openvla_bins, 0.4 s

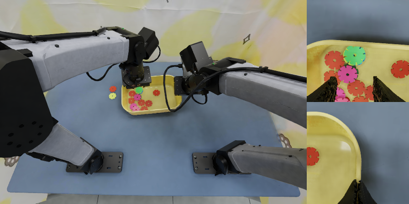R 110 -54 551, -17 5 98, 98 -2 17, 3. L -63 -69 555, -3 28 96, 99 -14 7, 42. Camera 538, -2 -44 -90

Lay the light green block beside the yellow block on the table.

128 128 128 128 128 128 0 123 131 148 131 123 129 111
